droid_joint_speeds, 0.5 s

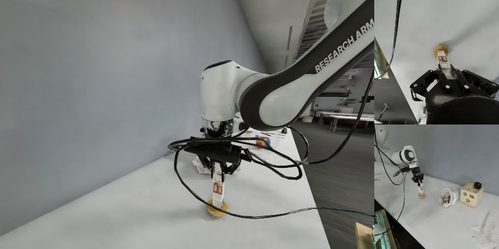R joints -5 -3 31 -136 -19 132 110, 456 169 138, 9 -24 -97, 94 34 1, 30. Camera 222 522 391, 73 -65 -19, -66 -75 2

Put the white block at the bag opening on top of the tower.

[-0.01, 0.00, 0.02, 0.00, 0.00, 0.00, 0.00, 1.00]
